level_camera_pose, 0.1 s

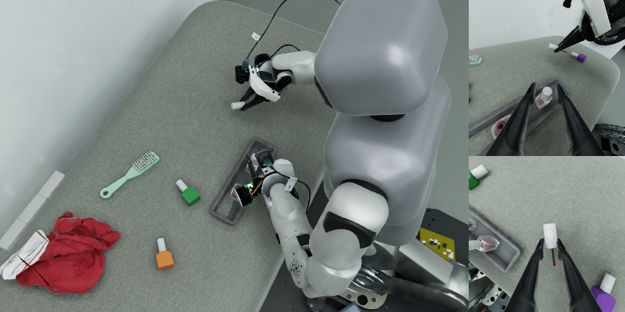R 19 1057 764, -62 77 -13, -16 4 99, 16. L 47 1034 605, -36 25 90, 91 -12 39, 26. Camera 1131, 0 86 50, 100 0 0
R505764441438577487484504599016 L512759401464525590591488539026

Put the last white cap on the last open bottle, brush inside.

R506759432425561474476512596000 L509752400475526593585461534026
